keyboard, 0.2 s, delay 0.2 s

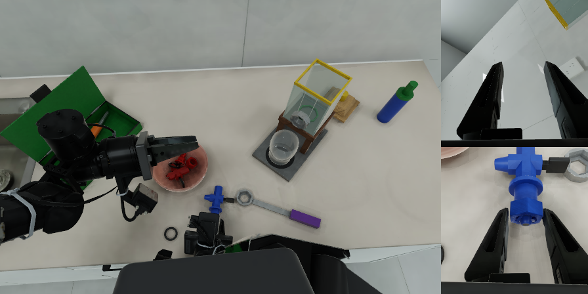R -17 681 157, 11 57 81, 99 -2 -12, 28. L -54 420 231, 97 4 24, -19 73 66, 38. Camera 722, 0 88 47, 100 0 0

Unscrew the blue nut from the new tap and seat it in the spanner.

R> d22 r25 s3 k7 q10 x11 L> x1
